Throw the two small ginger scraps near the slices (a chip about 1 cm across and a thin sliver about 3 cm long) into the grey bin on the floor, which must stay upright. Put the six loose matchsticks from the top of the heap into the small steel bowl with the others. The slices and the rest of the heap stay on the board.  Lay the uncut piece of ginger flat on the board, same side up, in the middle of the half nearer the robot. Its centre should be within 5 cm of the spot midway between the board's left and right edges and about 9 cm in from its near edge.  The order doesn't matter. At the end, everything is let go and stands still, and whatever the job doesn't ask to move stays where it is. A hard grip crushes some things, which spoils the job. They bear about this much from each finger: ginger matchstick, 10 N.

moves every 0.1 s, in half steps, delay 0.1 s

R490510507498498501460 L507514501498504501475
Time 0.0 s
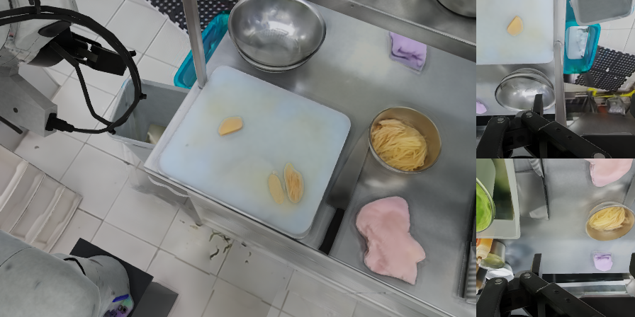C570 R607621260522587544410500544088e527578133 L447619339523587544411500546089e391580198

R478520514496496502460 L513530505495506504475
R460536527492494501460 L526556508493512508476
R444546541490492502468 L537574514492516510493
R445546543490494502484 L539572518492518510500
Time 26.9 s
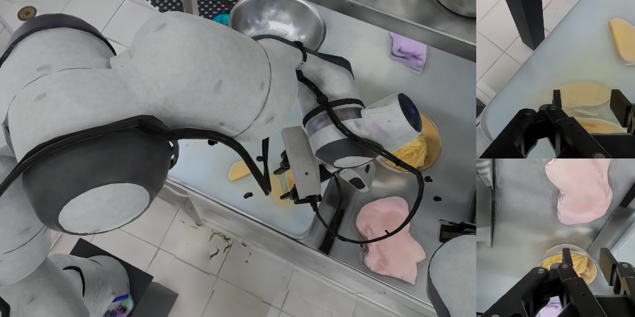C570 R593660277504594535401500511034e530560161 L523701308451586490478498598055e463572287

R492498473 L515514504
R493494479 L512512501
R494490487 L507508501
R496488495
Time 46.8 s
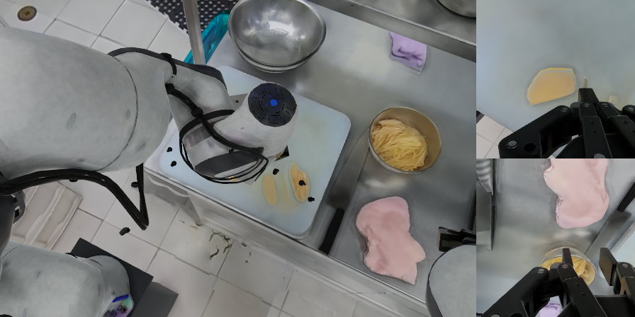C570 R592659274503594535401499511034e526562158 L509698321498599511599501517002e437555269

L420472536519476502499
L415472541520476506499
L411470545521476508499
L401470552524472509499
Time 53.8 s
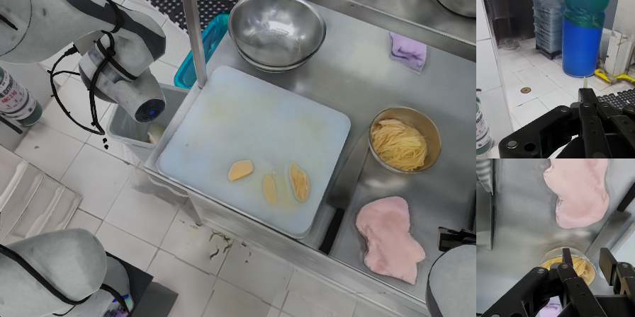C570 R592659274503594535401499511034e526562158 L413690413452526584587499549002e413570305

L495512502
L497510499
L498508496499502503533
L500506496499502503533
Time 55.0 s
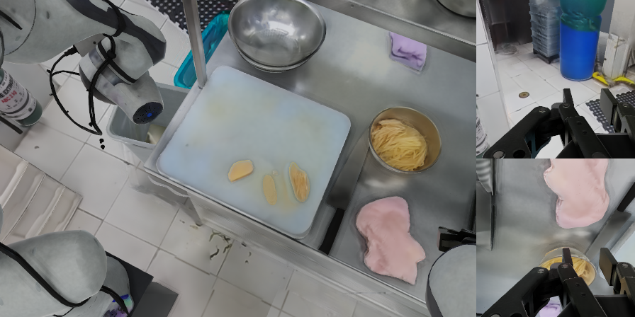C570 R592659274503594535401499511034e526562158 L412691414454524585588500548034e414571306

L499500494
L500500496
L500500496
L498498496
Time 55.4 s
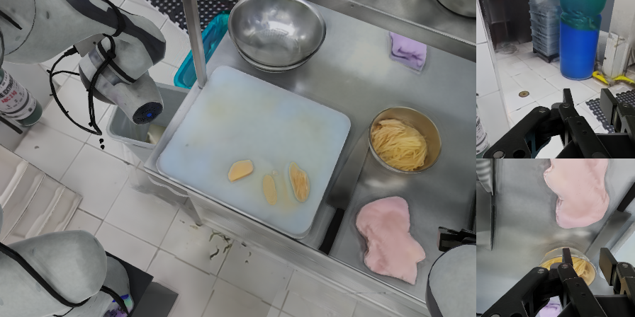C570 R592659274503594535401499511034e526562158 L412691414454524585588500548034e414571306

L498498496
L497496497
L497496497
L497496497
L499496498
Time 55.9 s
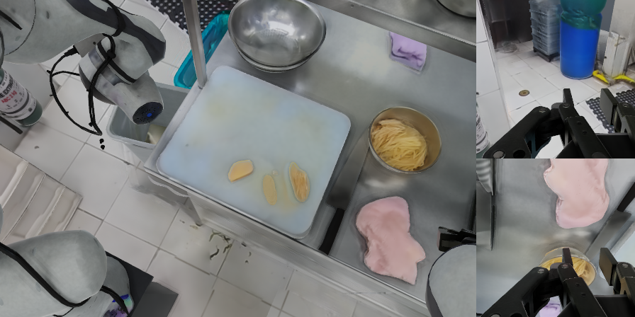C570 R592659274503594535401499511034e526562158 L412691414454525585588500548034e414571306

L499496498
L499496498
L499494498
L500494500
L500496500
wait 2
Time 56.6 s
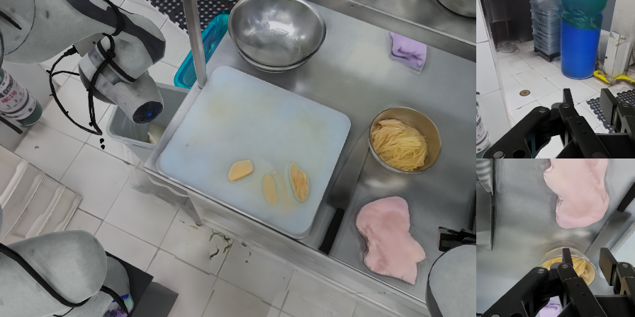C570 R592659274503594535401499511034e526562158 L412691414453525585588500548034e414571306

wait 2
L507500486497498497500
L514500474493494494500
L530496451485490491500
L544490434479486488500
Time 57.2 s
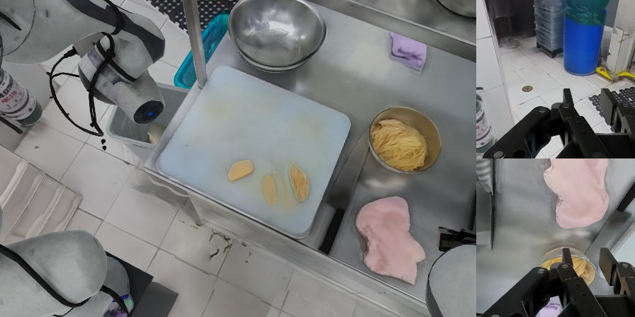C570 R592659274503594535401499511034e526562158 L412692411451528583586500551034e414570305

L542486443484490490500
L544482438483490488500
L541486431481488487500
L538490428480486485500
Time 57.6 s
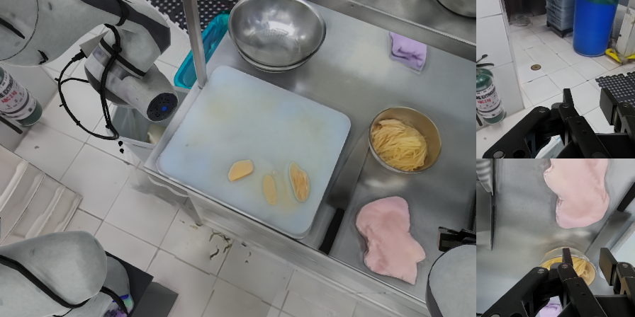C570 R592659274503594535401499511034e526562158 L419692402448540575582500557034e418565298

L543488425480486485500
L544486423479484483500
L541488426480486485500
L543486425481486482500
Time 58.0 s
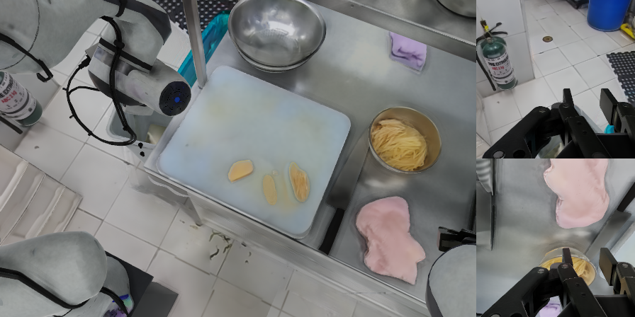C570 R592659274503594535401499511034e526562158 L425691390446555564577500564034e421560290

L544488423481484482500
L540488429482486484500
L545488429481486482500
L548488427480484480500
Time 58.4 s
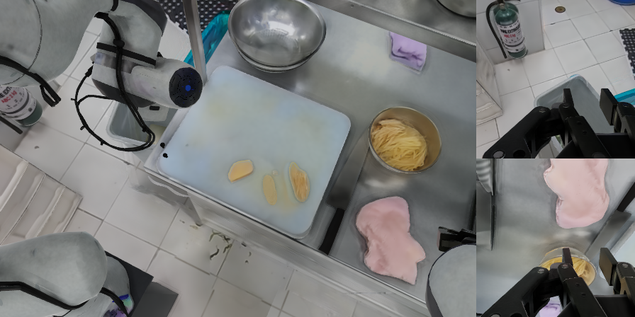C570 R592659274503594535401499511034e526562158 L433691378448567552571500571034e425557281

L543490436483486481500
L548490436485486481500
L552492435484484479500
L549494443485486481500
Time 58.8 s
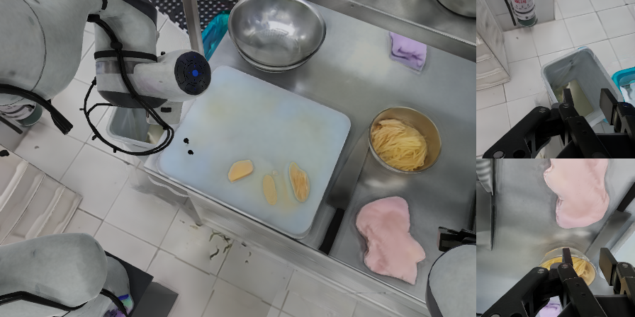C570 R592659274503594535401499511034e526562158 L441691367452578540564500577034e428554273

L554494445486482484500
L558496443489476485500
L554498449491478489500
L556500448491474491500
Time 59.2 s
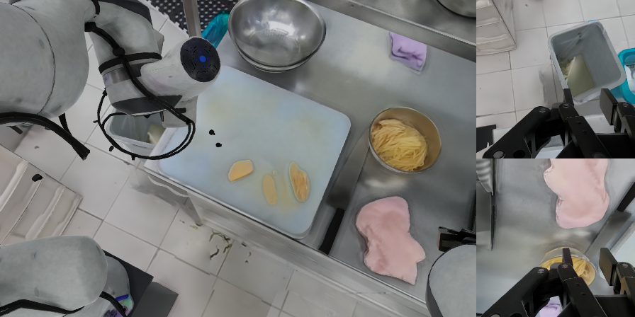C570 R592659274503594535401499511034e526562158 L450690358458586529555499584034e430553268

L559500447491470491500
L554498455491472491500
L563498460493468490500
L571498463493464490500
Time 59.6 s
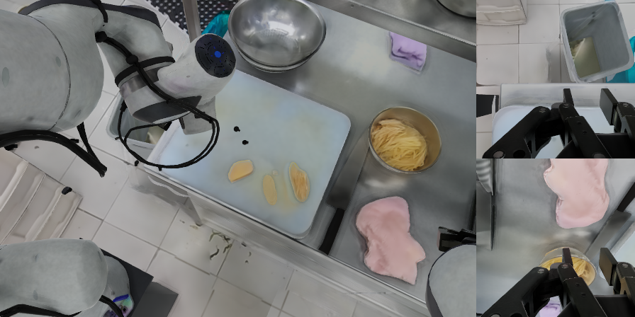C570 R592659274503594535401499511034e526562158 L459692350462591519543499590034e432553266

L567498468494468492500
L575502466493466490500
L583508465492464486500
L577512467492466486500
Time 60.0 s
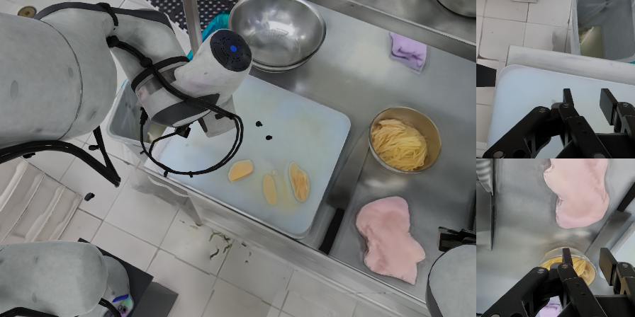C570 R592659274503594535401499511034e526562158 L467691345466593513530498595034e433553265

L585516465490466487500
L591518463489464485500
L585518465489466485500
L591520463489466485500
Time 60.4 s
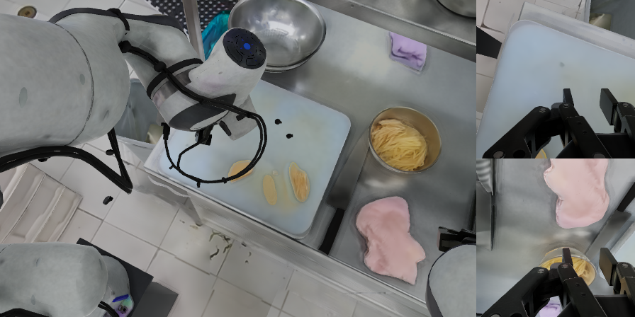C570 R592659274503594535401499511034e526562158 L479691339473596507512496599034e434554265

L593520462491464484500
L587518465491468484500
L595520463492466482500
L599522462494464481500
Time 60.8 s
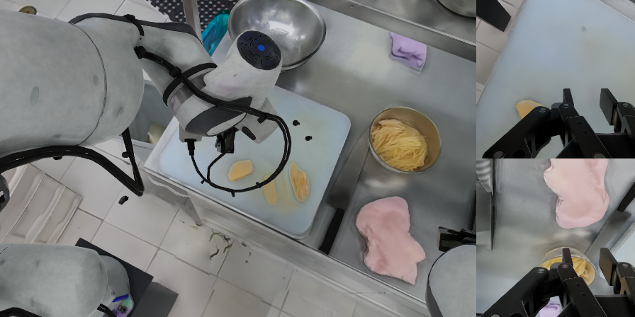C570 R592659274503594535401499511034e526562158 L490692333480598502496497600034e435554268

L594522466494466483500
L597524462496466482500
L603526460495466480500
L600526459495468480500
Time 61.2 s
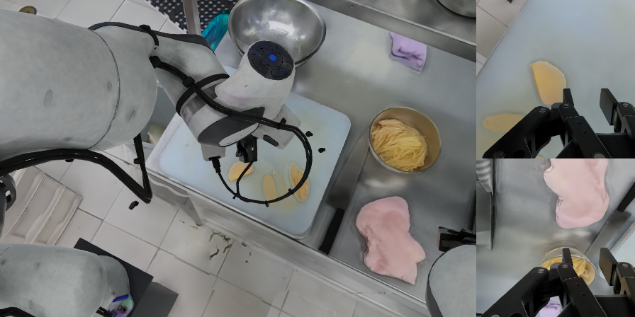C570 R592659274503594535401499511034e526562158 L501694328488599502480496598034e436555270

L594530461494472483500
L584532466494476487500
L573532471493480490500
L563532480495484494500
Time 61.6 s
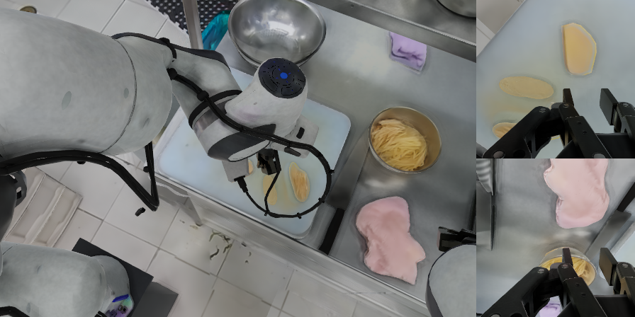C570 R592659274503594535401499511034e526562158 L512696322497600502467497594034e437556273

L554530489496488495500
L543526498497492497500
L536528501497494497500
L530528504
